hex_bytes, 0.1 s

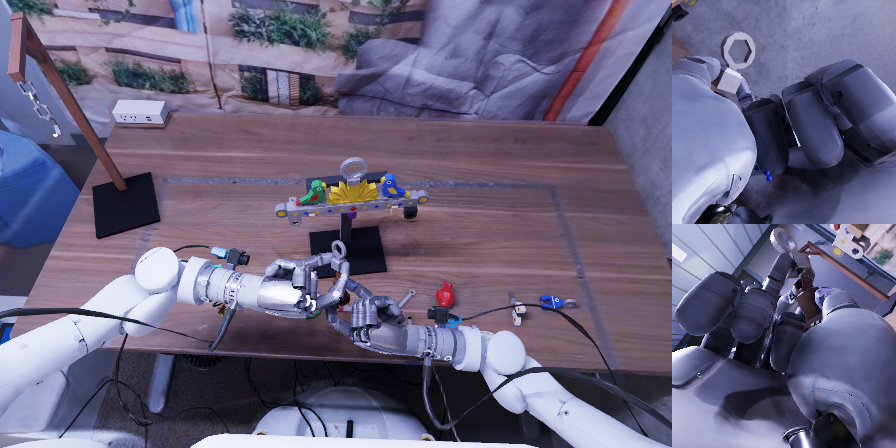R 7 675 347, -52 -33 78, 71 33 62, 15, tips -46 -153 236, -44 -175 237, -19 -135 143, 4 -133 146, 21 -137 140. L 5 633 372, 68 -20 70, 64 -29 -71, 15, tips -77 154 214, -78 180 216, -35 141 113, -14 141 110, 7 145 107. Camera 881, 0 81 58, 100 0 0

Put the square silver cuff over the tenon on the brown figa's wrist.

800800800800800800FFF8008008008008008008008008008008008008008008007F58097F8800800800FFF800800800800800800800800800800800800800800800
